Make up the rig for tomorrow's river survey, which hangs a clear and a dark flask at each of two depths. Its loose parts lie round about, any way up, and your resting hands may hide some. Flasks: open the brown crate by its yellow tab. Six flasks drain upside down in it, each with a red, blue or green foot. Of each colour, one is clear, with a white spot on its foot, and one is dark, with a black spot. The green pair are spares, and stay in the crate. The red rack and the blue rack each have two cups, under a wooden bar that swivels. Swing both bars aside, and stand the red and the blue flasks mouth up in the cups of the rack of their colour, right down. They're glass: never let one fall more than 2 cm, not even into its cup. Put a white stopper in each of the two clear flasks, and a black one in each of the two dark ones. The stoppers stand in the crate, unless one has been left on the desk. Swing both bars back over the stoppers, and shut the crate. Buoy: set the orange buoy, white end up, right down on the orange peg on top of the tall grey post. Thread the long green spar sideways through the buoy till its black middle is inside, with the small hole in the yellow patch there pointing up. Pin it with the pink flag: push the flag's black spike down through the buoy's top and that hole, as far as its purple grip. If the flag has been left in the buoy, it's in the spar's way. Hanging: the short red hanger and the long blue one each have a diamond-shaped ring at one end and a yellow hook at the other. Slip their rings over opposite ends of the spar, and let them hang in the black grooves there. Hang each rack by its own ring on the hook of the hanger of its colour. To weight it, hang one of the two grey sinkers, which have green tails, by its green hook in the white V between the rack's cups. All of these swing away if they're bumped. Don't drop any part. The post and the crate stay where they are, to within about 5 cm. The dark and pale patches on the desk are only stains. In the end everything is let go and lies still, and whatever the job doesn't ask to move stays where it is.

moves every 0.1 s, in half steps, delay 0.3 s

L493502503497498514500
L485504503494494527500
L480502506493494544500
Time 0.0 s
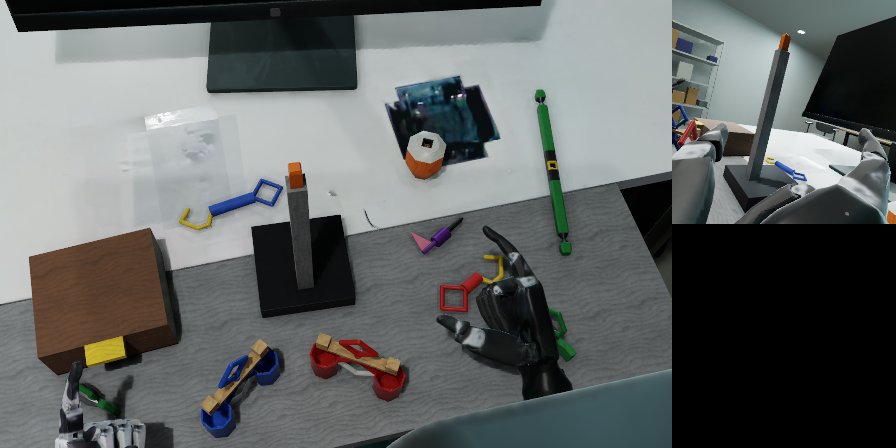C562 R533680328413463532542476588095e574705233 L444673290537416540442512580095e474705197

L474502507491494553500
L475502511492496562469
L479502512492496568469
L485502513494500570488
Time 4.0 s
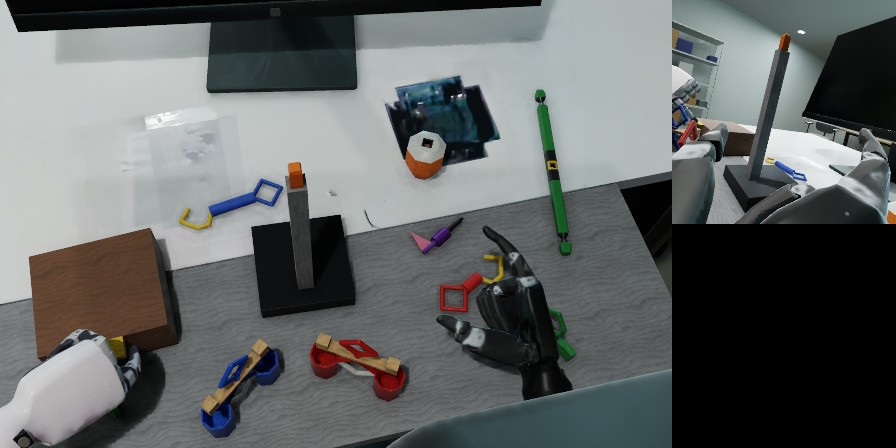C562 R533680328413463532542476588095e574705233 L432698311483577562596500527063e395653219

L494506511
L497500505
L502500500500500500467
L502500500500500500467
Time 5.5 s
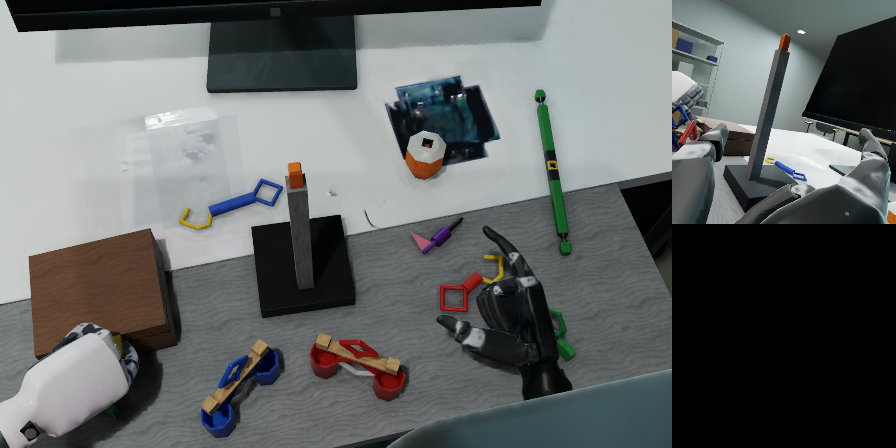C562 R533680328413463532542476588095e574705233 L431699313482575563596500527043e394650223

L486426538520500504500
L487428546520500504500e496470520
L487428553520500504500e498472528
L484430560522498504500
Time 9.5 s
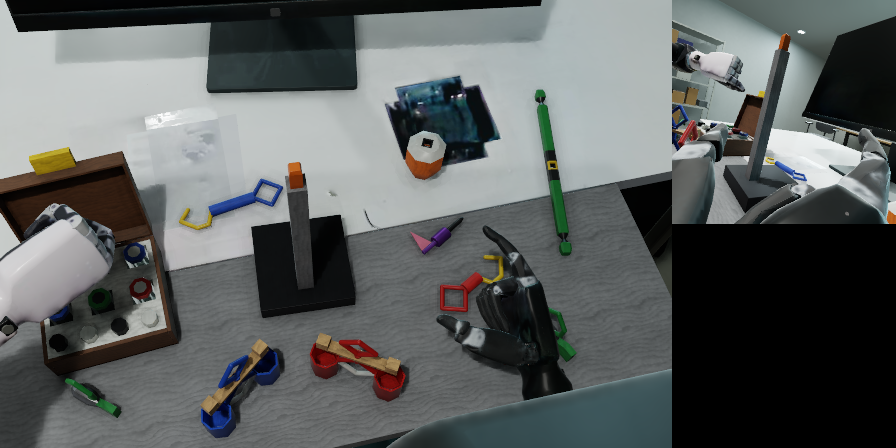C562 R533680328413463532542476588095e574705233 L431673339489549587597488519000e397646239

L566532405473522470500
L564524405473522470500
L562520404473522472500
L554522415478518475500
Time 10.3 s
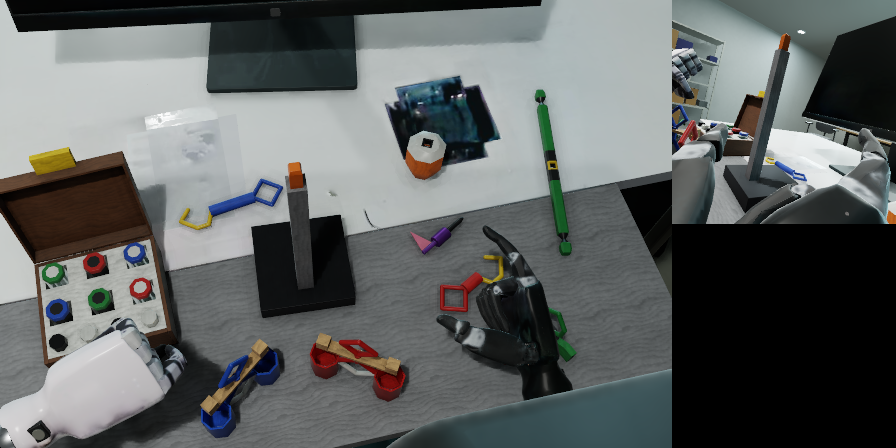C562 R533680328413463532542476588095e574705233 L456683307534569564589455502000e395649227

L503516495
hold
hold
L502512502502502500500
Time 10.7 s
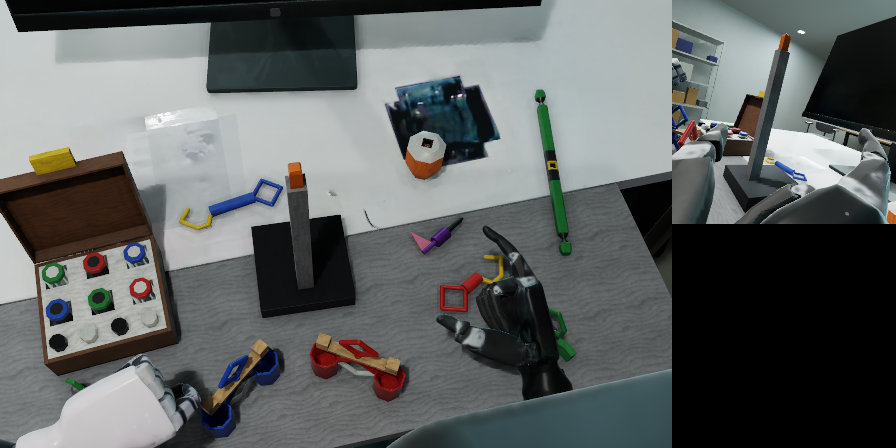C562 R533680328413463532542476588095e574705233 L459690301540572557587450502000e395651226

L503528505502504500500
L504534503
L504534501
L507520495
L508510489
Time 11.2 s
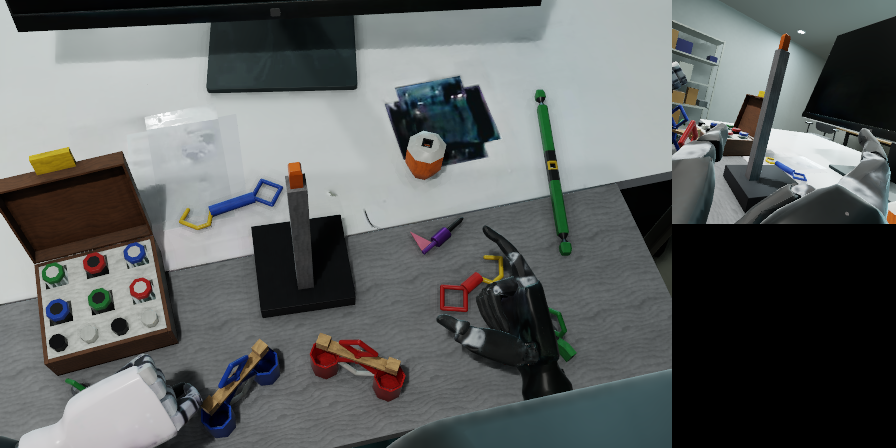C562 R533680328413463532542476588095e574705233 L459692302540571558587450500000e396653227

L511504486
L511504484
L511504484
L511504486
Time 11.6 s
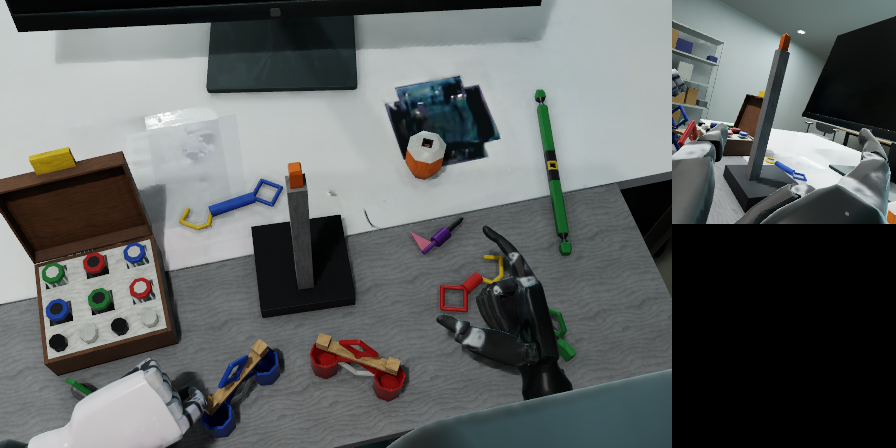C562 R533680328413463532542476588095e574705233 L460696301541570558587450500000e397655227

L511504486
L511504486
L515502487
L517502487
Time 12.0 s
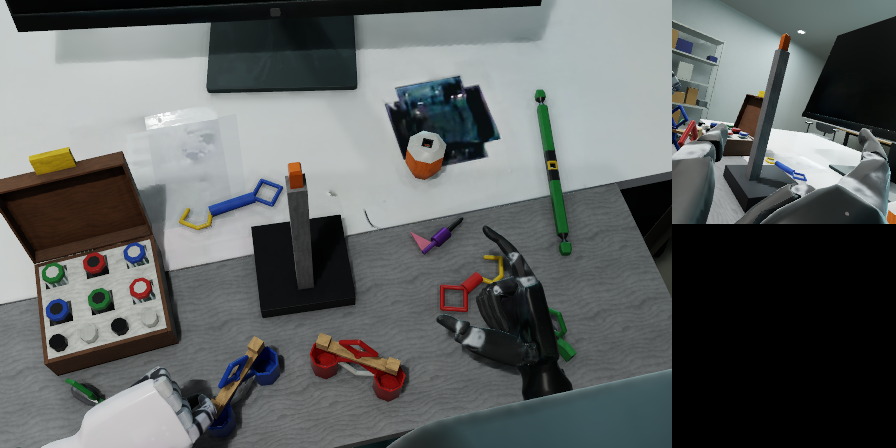C562 R533680328413463532542476588095e574705233 L463696299541570558586450499000e397656226

L516502489
L516504491
L516504491
L518504491
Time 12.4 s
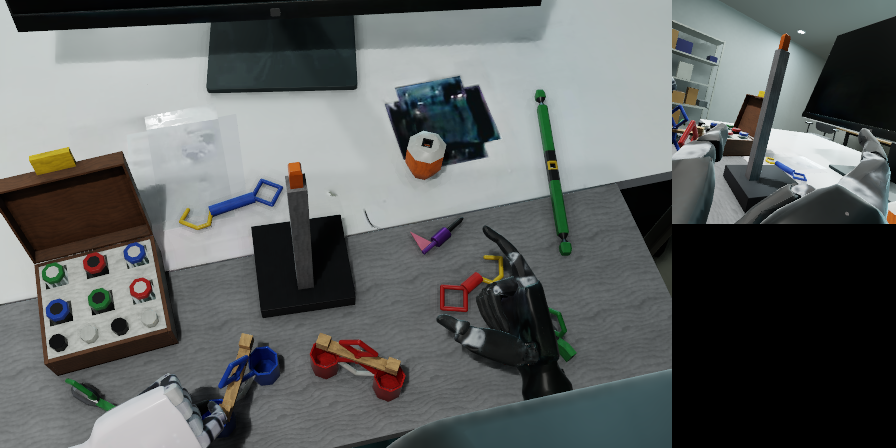C562 R533680328413463532542476588095e574705233 L465695297541570558586450500000e397656226

L520502494
L521502496
L523502498
L522500500
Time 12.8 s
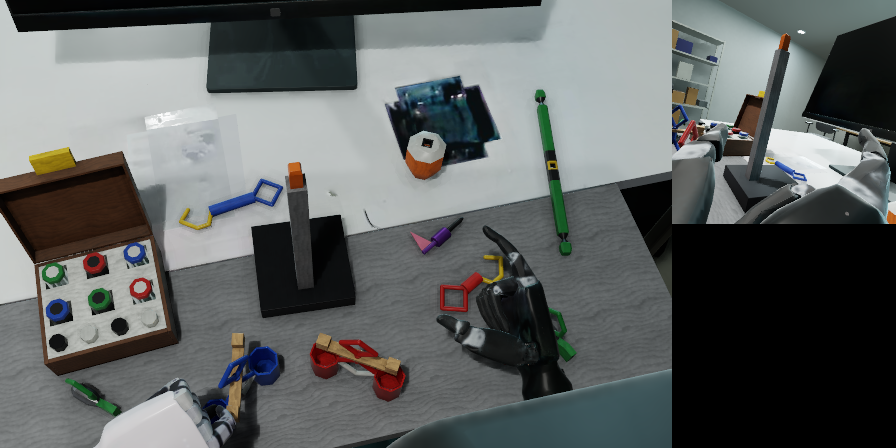C562 R533680328413463532542476588095e574705233 L468696296540571558587450500000e397657225

L522500502
L522500504
L523500507
L523498509
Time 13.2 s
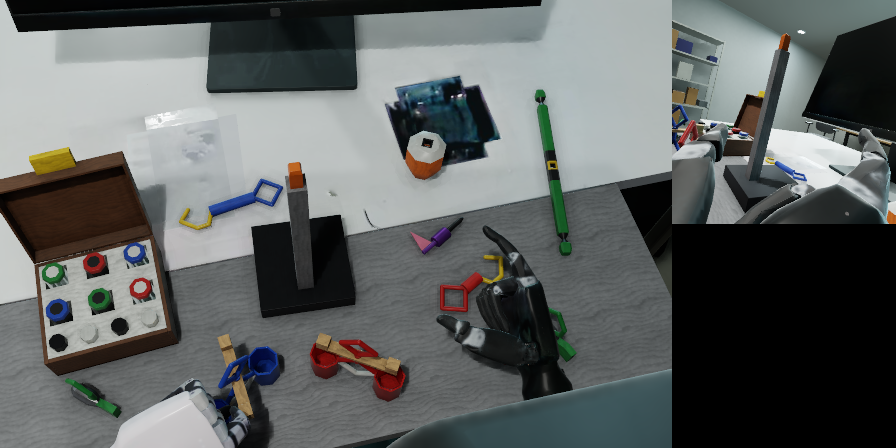C562 R533680328413463532542476588095e574705233 L471696296540571558587450500000e398659226

L515498505
L508498502
L499494496
L491490492
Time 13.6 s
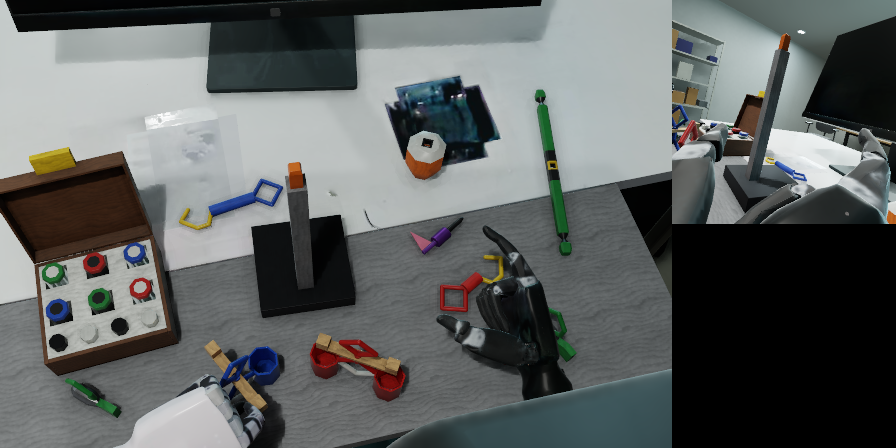C562 R533680328413463532542476588095e574705233 L475696298541571557587450501000e399660228

L489470492
L489454494
L495464497
L496484501
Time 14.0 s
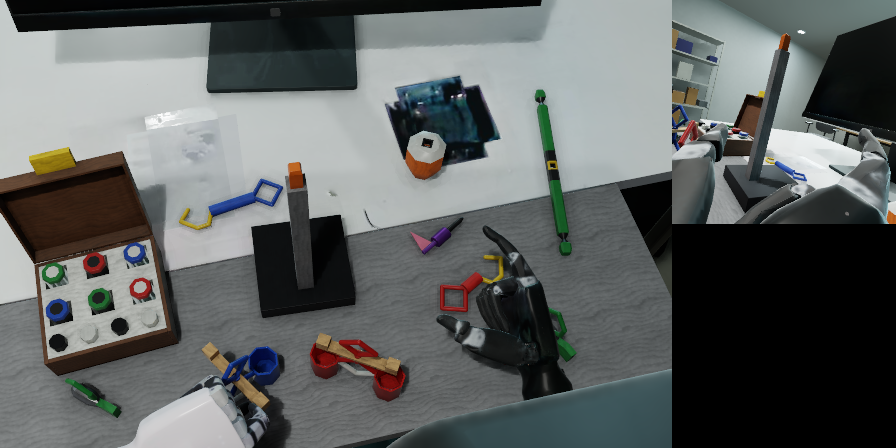C562 R533680328413463532542476588095e574705233 L476695297541571557586450500000e399660228

hold
hold
hold
hold
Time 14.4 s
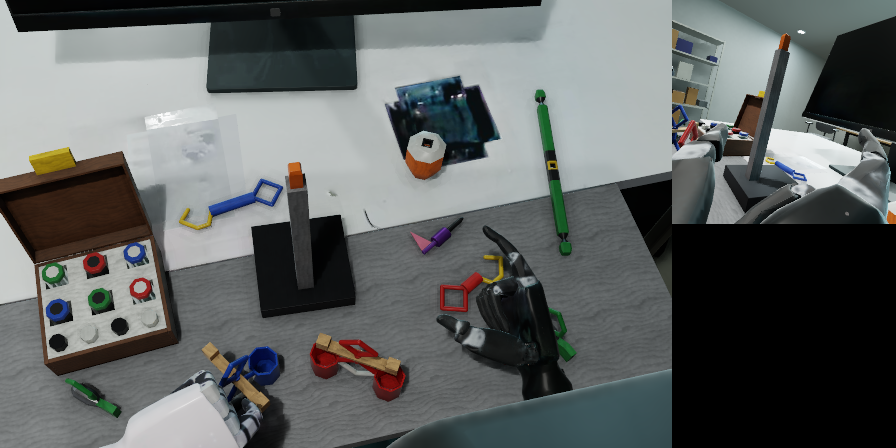C562 R533680328413463532542476588095e574705233 L475689297541570558586450499000e397656227

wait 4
L508494512493492496500
L516488524486484491500
L534484531476480487500
L547482538469478483500
L562480545464478487500
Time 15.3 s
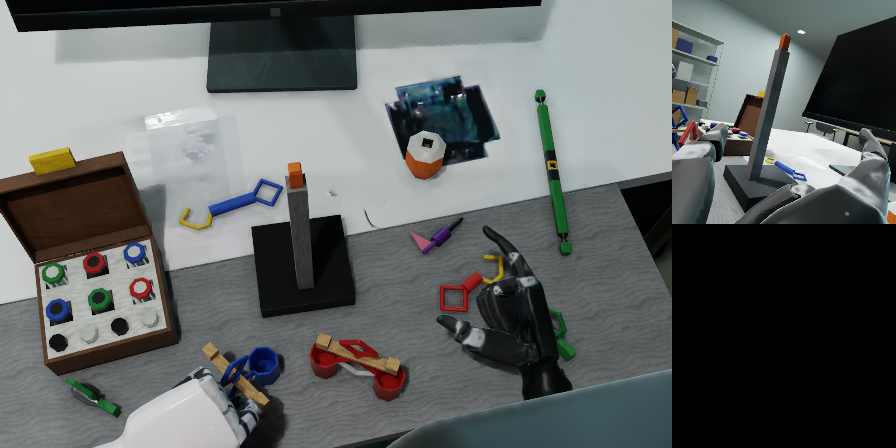C562 R533680328413463532542476588095e574705233 L474690298539573556586449506000e398657228

L570480549461480490500
L569474544466494489500
L563468541472506486500
L541492529486508489500
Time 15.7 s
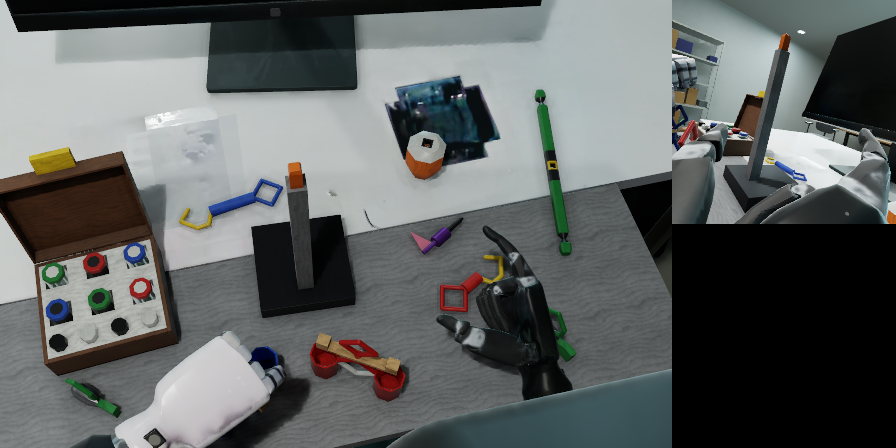C562 R533680328413463532542476588095e574705233 L481689305535584542579450535000e401660235

L523522519495506495500
L511526504
L507514497
L505502497
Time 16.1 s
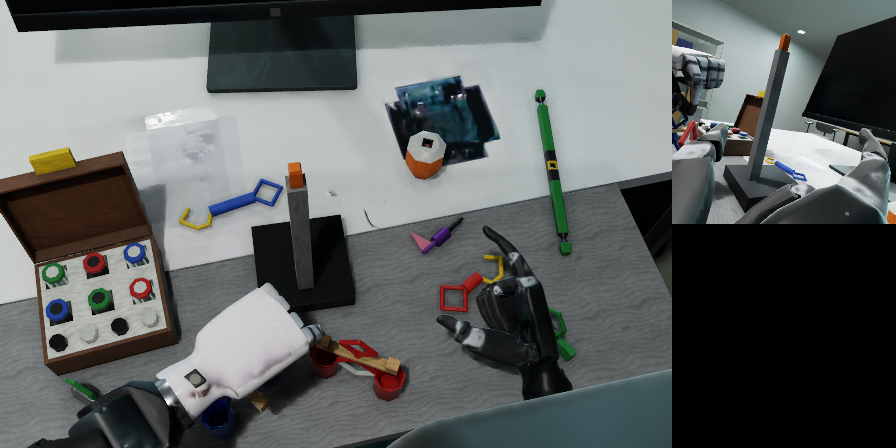C562 R533680328413463532542476588095e574705233 L491687312542587527576451543000e406661247

hold
hold
hold
hold
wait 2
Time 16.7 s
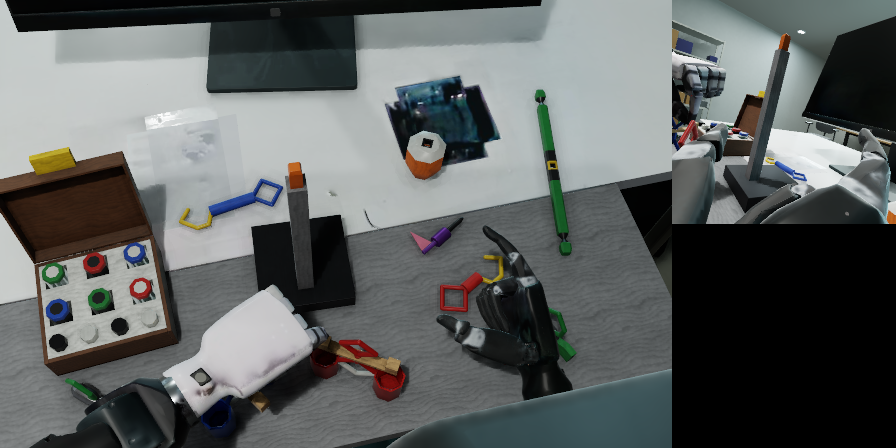C562 R533680328413463532542476588095e574705233 L491689312542587525576451543000e407663247

hold
L502514500500498500500
L504528501500496498500
L502538498
L500538498
L501522504
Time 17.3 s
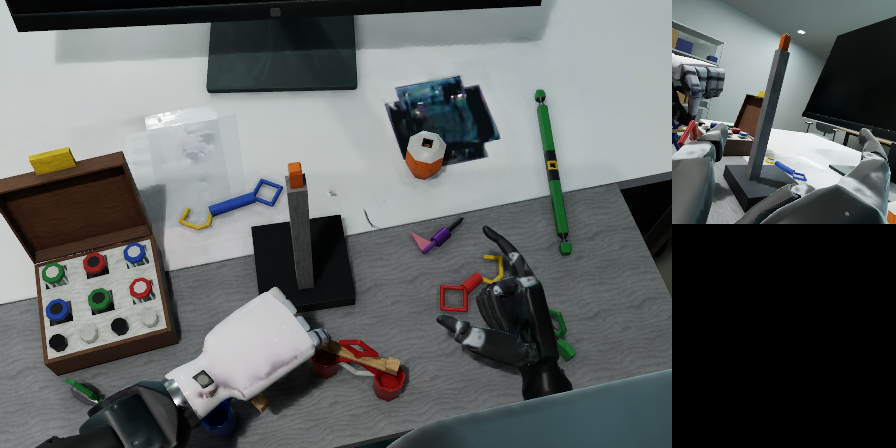C562 R533680328413463532542476588095e574705233 L492690311543587526576450542000e408664247

L504508511
L505500517
L504498521
L504496519
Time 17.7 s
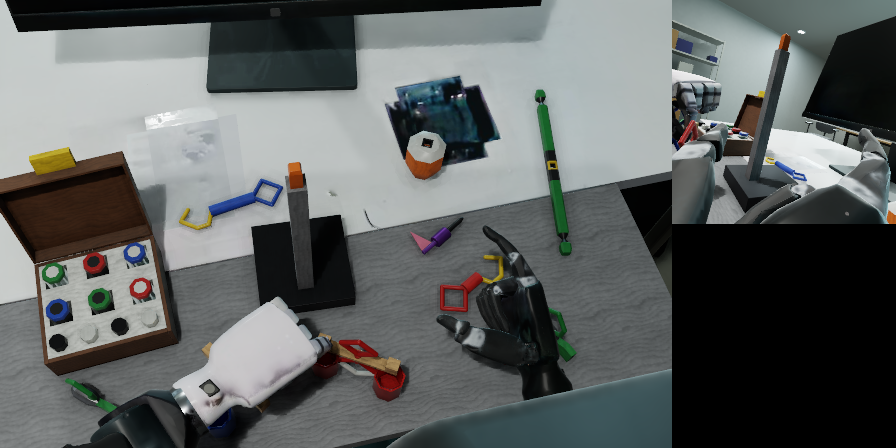C562 R533680328413463532542476588095e574705233 L493696312543587526575450544000e409667246

L505494517
L505496517
L507496518
L507496518
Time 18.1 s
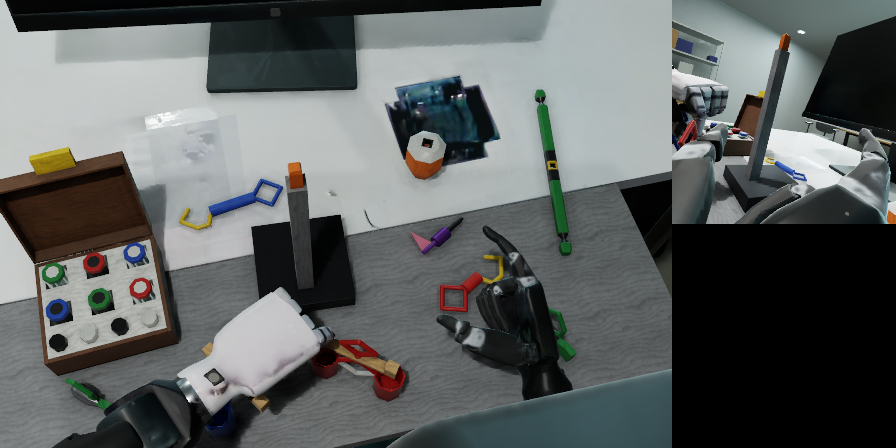C562 R533680328413463532542476588095e574705233 L493696315543587526575450544000e411667249

L509498516
L511498516
L511498515
L513498515
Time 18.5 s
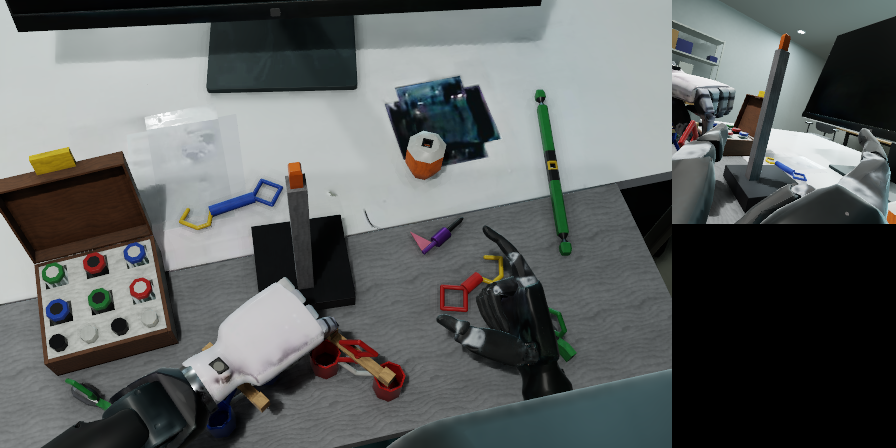C562 R533680328413463532542476588095e574705233 L494696318543587526574450544000e412668251

L513498515
L516498513
L516498513
L516500511
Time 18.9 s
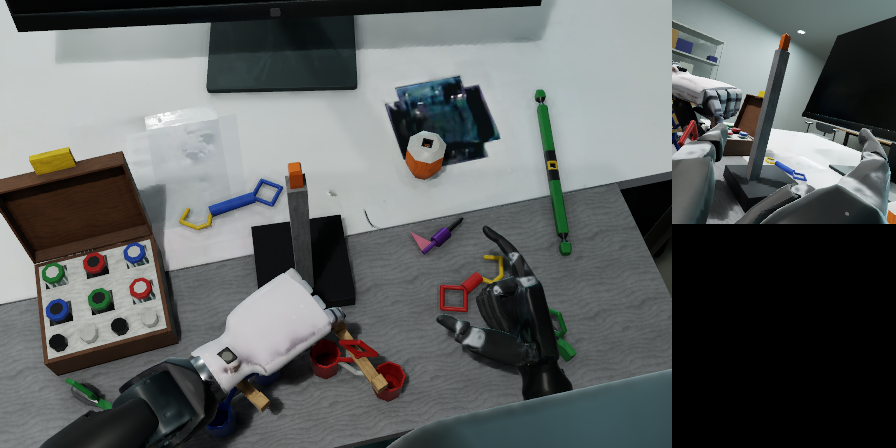C562 R533680328413463532542476588095e574705233 L496696320543586527574449544000e414668253

L518500512
L519500508
L519498508
L519498506
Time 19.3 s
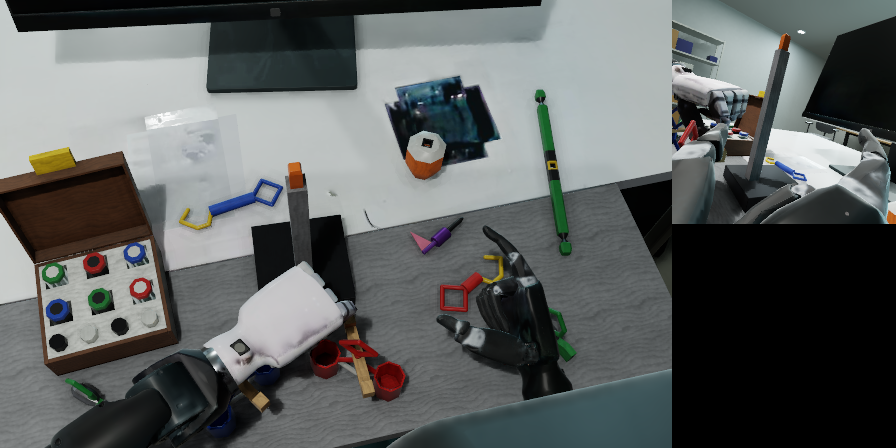C562 R533680328413463532542476588095e574705233 L500696322544586526575449543000e416669256

L522498504
L514498503
L506498501
L493494505
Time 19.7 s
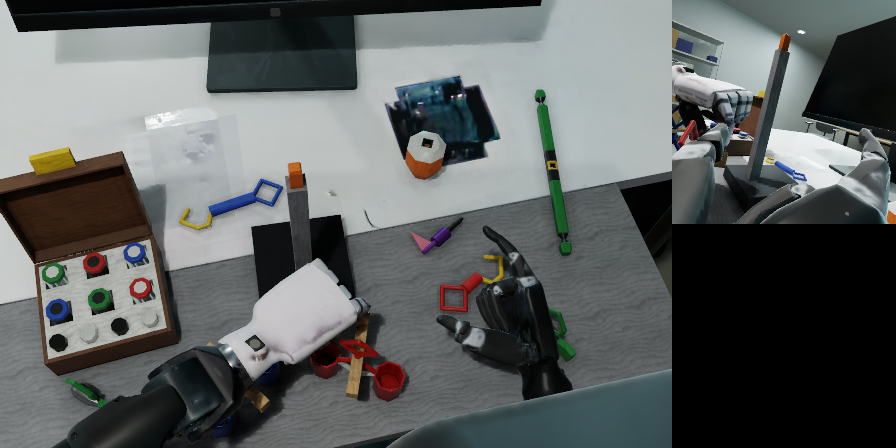C562 R533680328413463532542476588095e574705233 L503696323544586525574449544000e419670258

L486490507
L486468507
L486450507
L490458508
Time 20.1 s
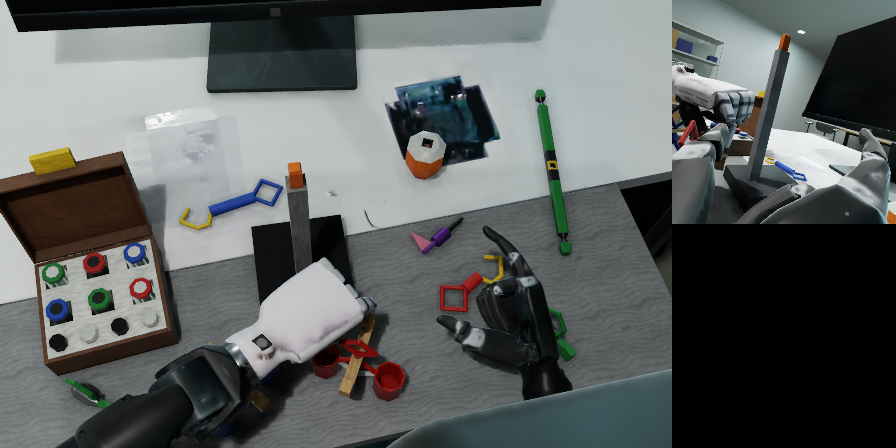C562 R533680328413463532542476588095e574705233 L505696323544586525574449544000e420670259

L492478509
L493496505
L496500501
L496500501
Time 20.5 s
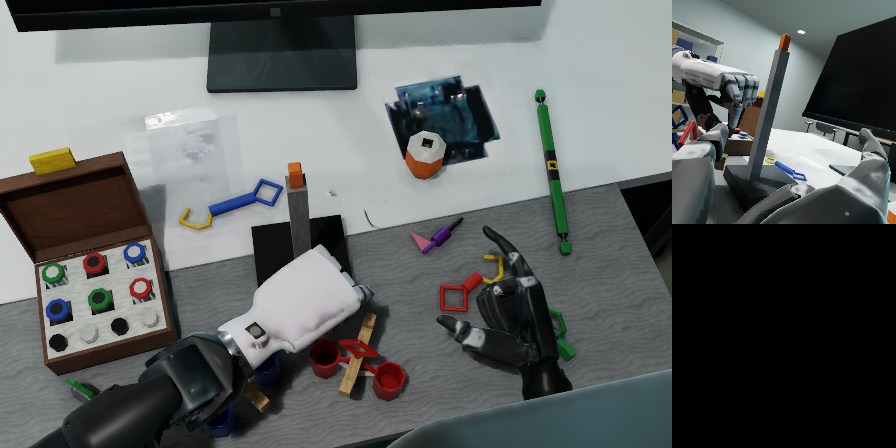C562 R533680328413463532542476588095e574705233 L504689324544586526575449543000e418667260

L496500501
L496498501
hold
hold
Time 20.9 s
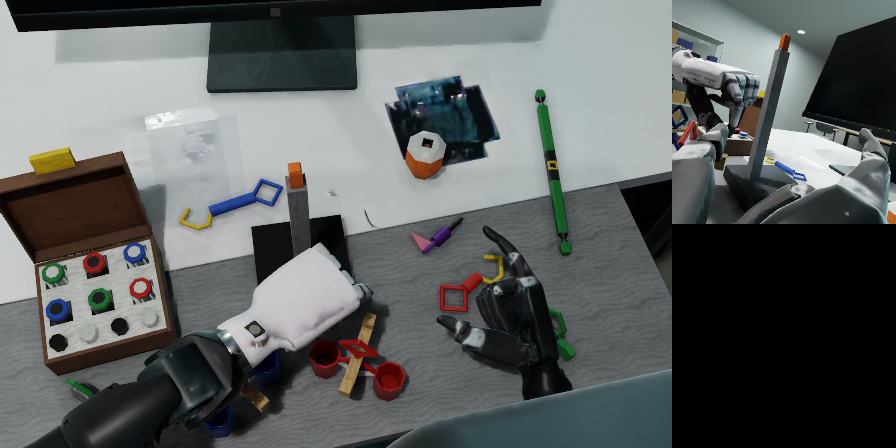C562 R533680328413463532542476588095e574705233 L503689324544586526575449543000e418667260

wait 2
L475496501495496505500
L449492502492492509500
L413484505491484514540
L393480505488478518540
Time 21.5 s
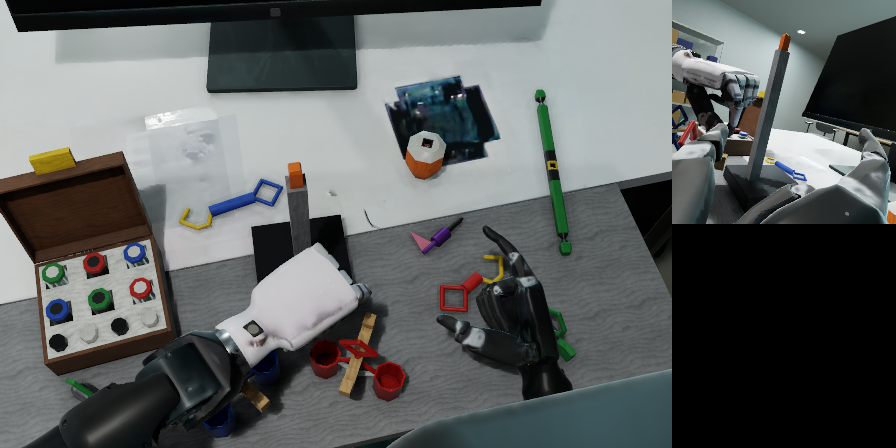C562 R533680328413463532542476588095e574705233 L502689324543587525575451544000e417666259

L376488508488468520527
L369496510486462520507
L370508519484462519500
L372512529482464521500e480478480
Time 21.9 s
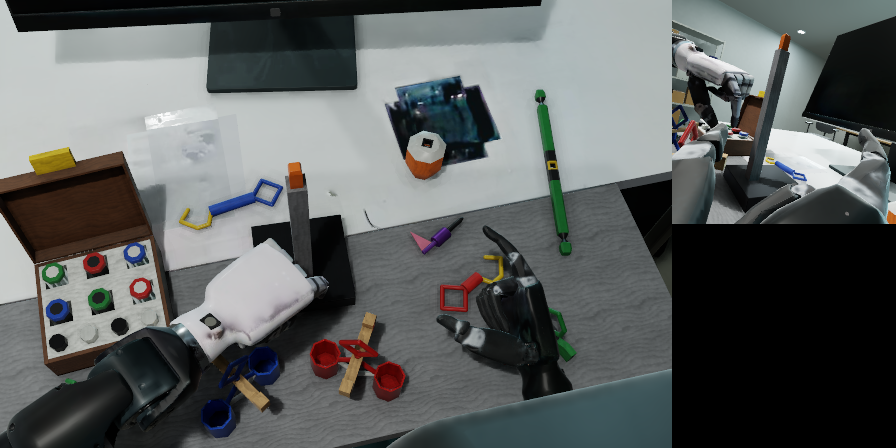C562 R533680328413463532542476588095e574705233 L487688324532593521573462557032e410659256

L374508540479468522500e489476496
L375504544478470520500
L390506541482478519500
L405506538485484515500
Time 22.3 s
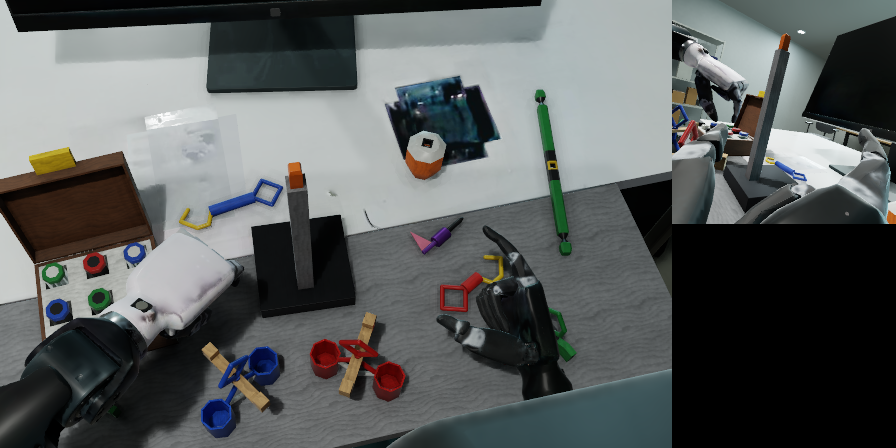C562 R533680328413463532542476588095e574705233 L462690327514598514561481577035e404652251

L440526523488490510500
L465540513493494505500
L489532504
L500518500
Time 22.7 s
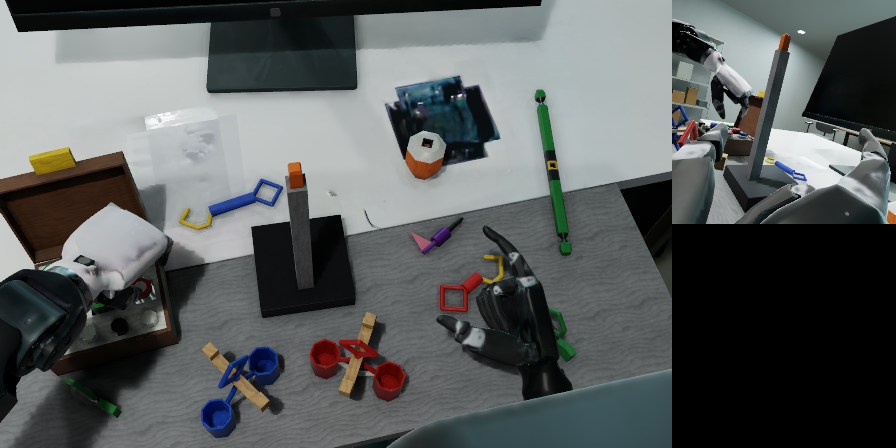C562 R533680328413463532542476588095e574705233 L442692334502600502550497586035e403647253

L504506501
L504504501
L504504501
L504504501
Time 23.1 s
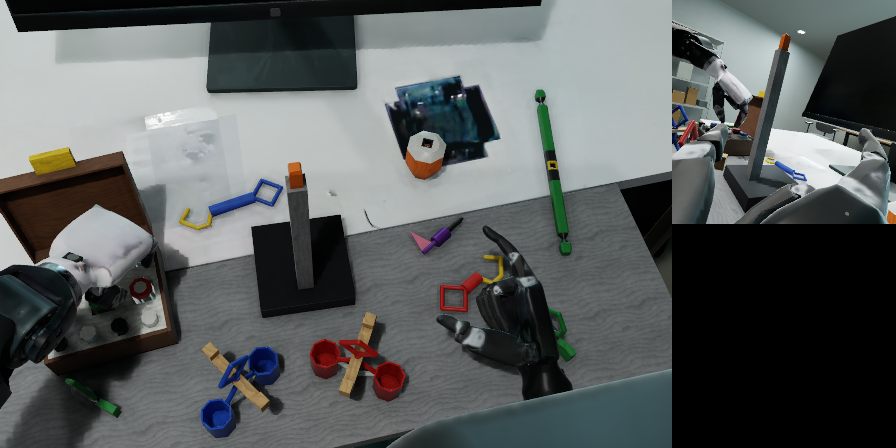C562 R533680328413463532542476588095e574705233 L439696335500600499548501588035e403647253

L502504498
hold
hold
hold
hold
